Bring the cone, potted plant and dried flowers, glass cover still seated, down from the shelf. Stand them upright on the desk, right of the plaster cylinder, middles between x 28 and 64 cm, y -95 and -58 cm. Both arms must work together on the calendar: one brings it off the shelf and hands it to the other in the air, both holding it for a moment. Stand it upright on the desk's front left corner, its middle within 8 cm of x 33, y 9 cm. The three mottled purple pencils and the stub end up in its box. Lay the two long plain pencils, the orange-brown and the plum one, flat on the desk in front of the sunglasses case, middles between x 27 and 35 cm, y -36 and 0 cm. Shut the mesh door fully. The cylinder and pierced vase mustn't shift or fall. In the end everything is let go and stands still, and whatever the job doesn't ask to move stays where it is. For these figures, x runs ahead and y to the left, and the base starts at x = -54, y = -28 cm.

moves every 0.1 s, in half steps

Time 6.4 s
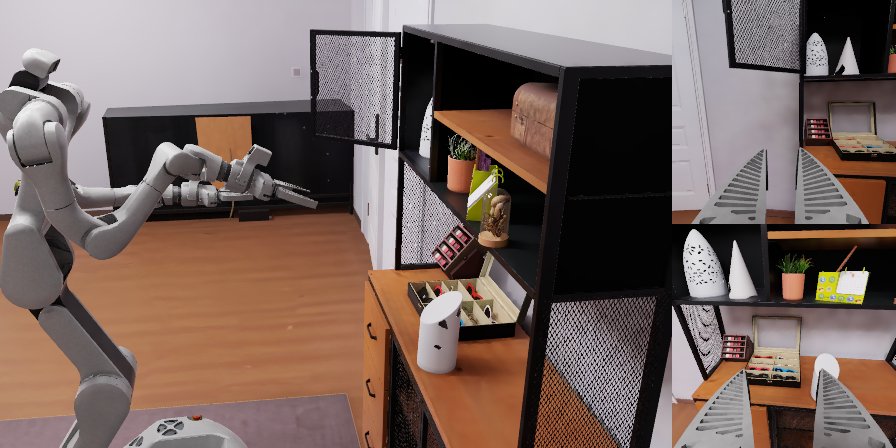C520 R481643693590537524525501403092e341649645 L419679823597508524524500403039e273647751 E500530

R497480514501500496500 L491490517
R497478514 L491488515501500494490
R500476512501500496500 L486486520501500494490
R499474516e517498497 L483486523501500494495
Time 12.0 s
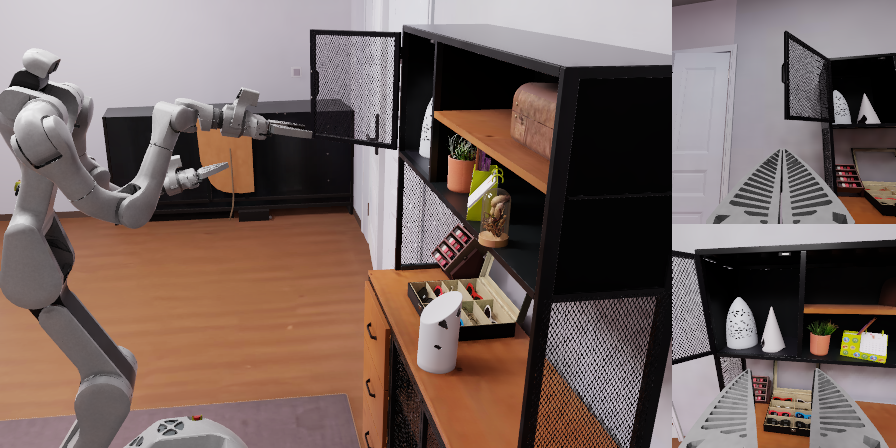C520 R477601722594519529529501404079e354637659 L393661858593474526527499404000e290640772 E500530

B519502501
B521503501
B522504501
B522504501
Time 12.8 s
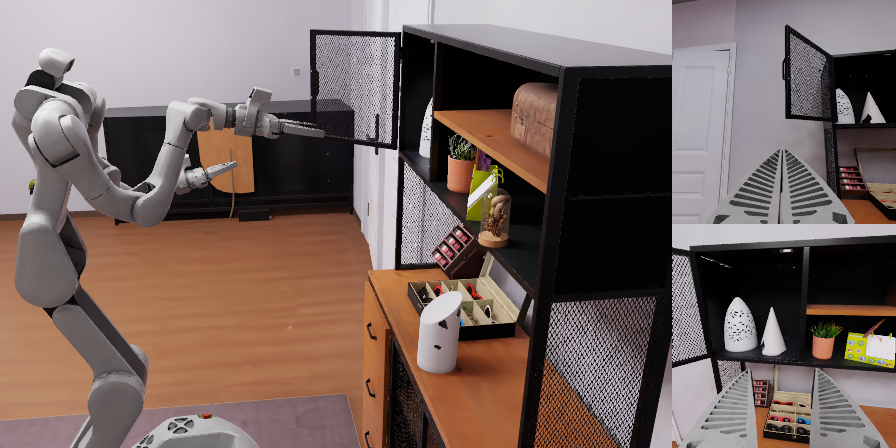C520 R486601725594519529530501404079e363637662 L401661861593474526527499404000e298640774 E500530

B522504501
B523504501
B523504502
B523504502
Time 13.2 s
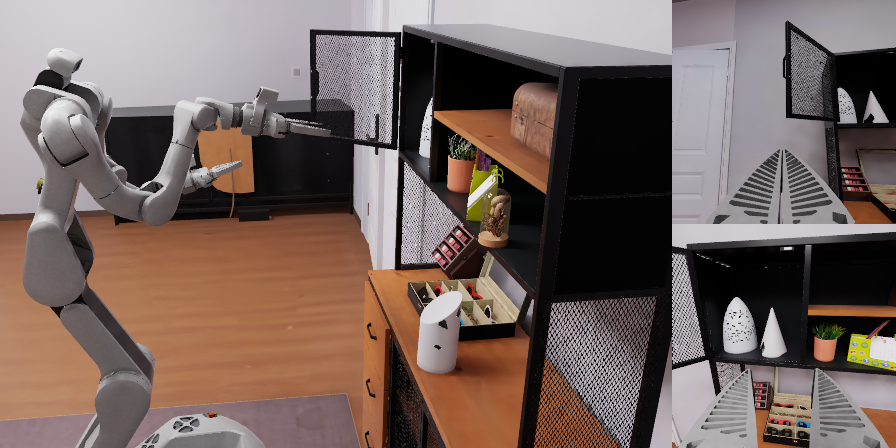C520 R490601727594519529530501405079e367637664 L405661863593474527527499404000e302640776 E500530

B522504501
B522504501
B522504501
B522504502
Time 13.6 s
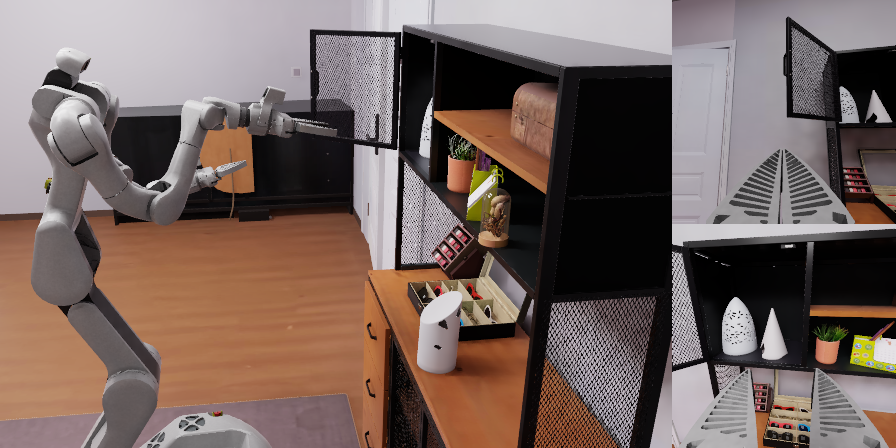C520 R495601729594519530530501405079e372637665 L410661864593474527528499404000e307640777 E500530

B522504502
B522504501
B522504501
B522504501
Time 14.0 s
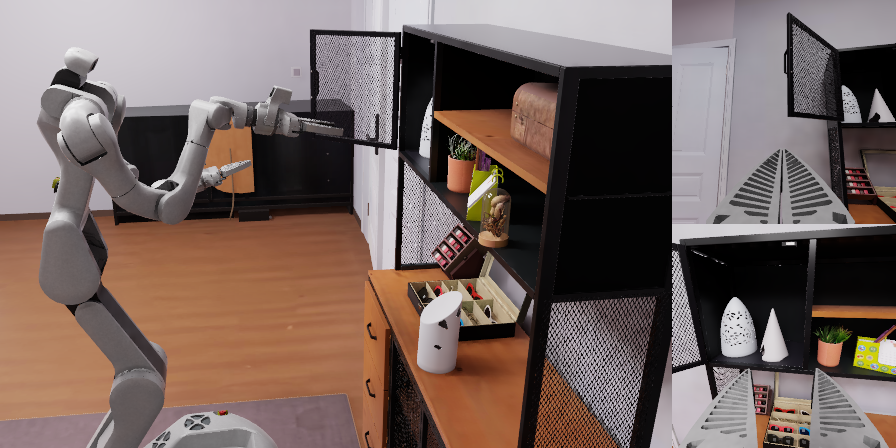C520 R499601731594519530530501405079e377637667 L414661866593474527528499404000e311640779 E500530

B523504502
B523504501
B523504501
B523504502
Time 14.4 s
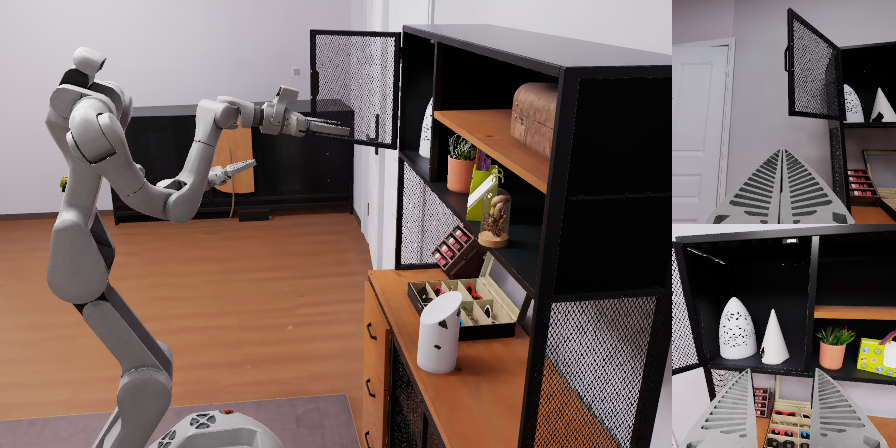C520 R504601732594519530530501405079e382637668 L418661868593474527528499404000e316640780 E500530

B522504502
B522504502
B522504501
B522504501
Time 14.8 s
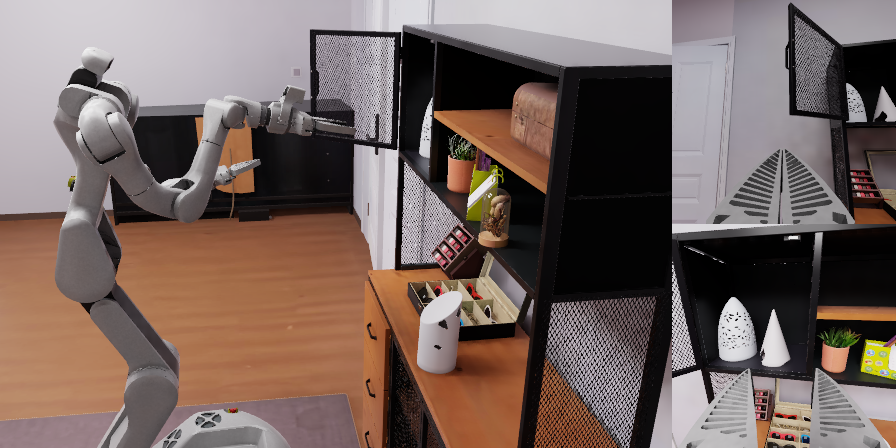C520 R508601734593519530531501405079e386637670 L422661869593474528528499404000e320640782 E500530

B522504501
B522504501
B522504502
B522504502
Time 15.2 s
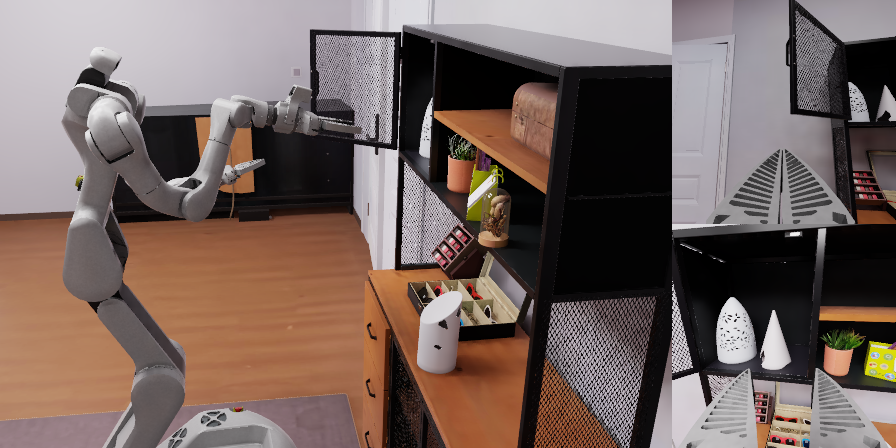C520 R513601736593519530531501405079e391637672 L426661871593474528528499404000e324640783 E500530

B523504502
B523504501
B523504501
B523504501
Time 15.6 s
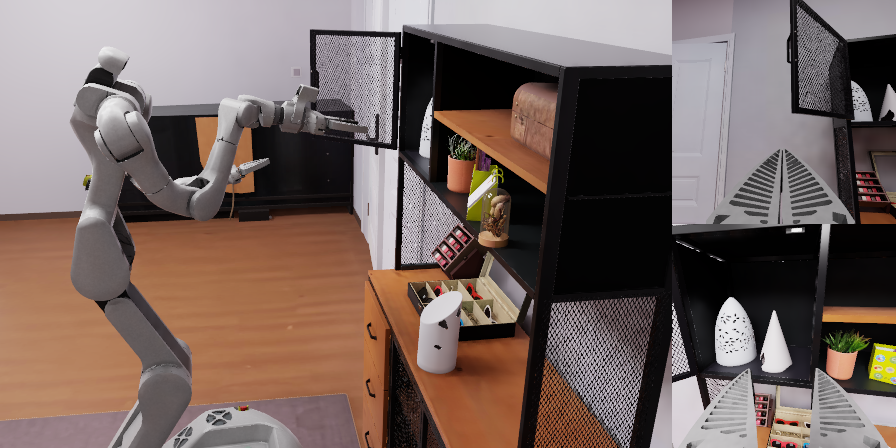C520 R517601738593519531531501405079e396637673 L431661873593474528529499404000e329640785 E500530

B522504501
B522504501
B522504502
B522504502
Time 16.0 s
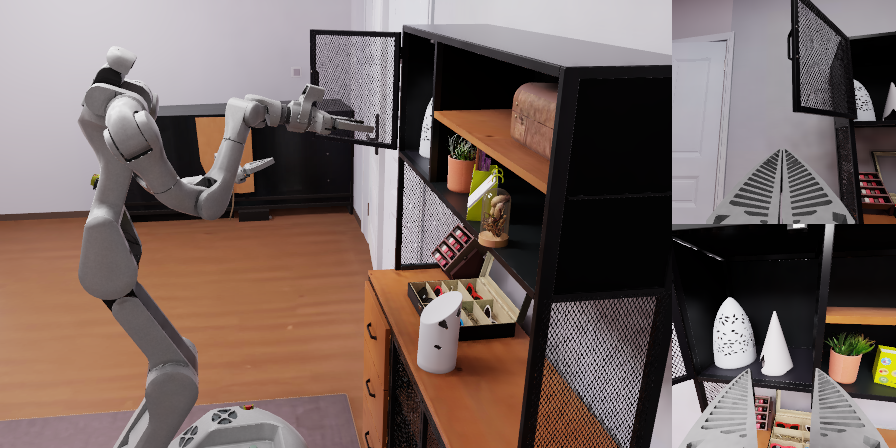C520 R522601740593519531531501405079e400637675 L435661875592474528529499404000e333640786 E500530

B522504502
B522504501
B522504501
B522504501
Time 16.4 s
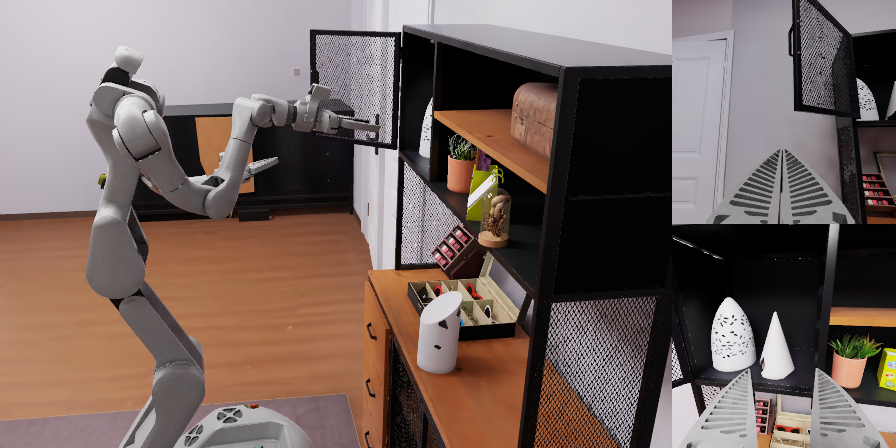C520 R526601742593519531532501405079e405637677 L439661876592474528529499404000e338640788 E500530

B523504501
B523504501
B523504502
B523504502
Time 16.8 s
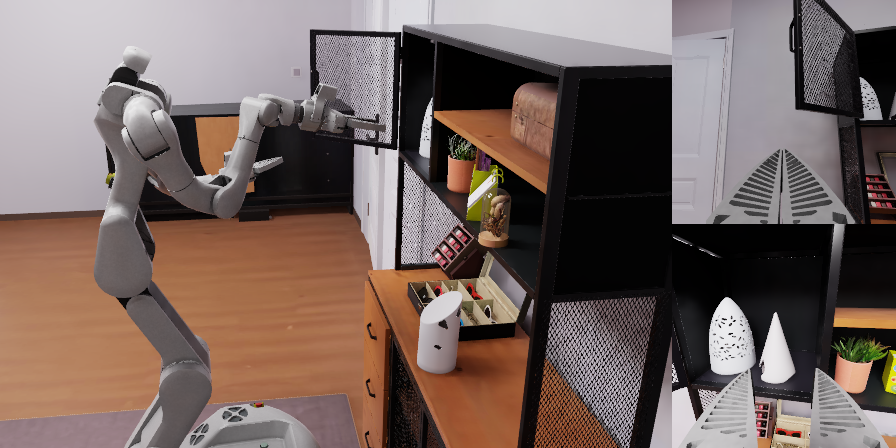C520 R531601744593519531532501405079e409637678 L443661878592474529529499404000e342640789 E500530

B522504502
B522504501
B522504501
B522504501
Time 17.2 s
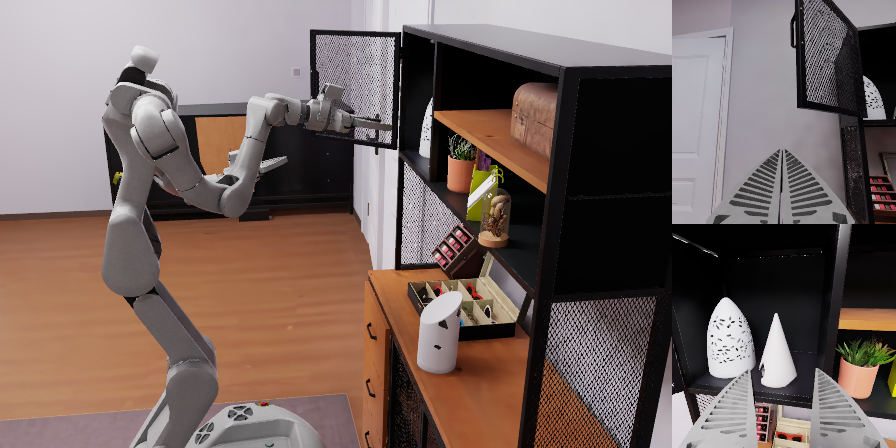C520 R535601746593519531532501405079e414637680 L448661880592474529530499404000e346640791 E500530

B522504501
B522504502
B522504502
B522504501
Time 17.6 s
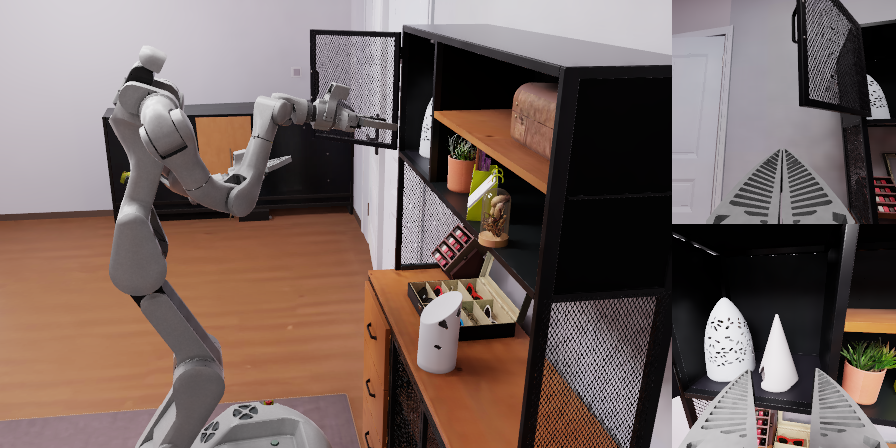C520 R540601748593519532532501405079e419637682 L452661882592474529530499405000e351640792 E500530

B523504501
B523504501
B523504502
B523504502
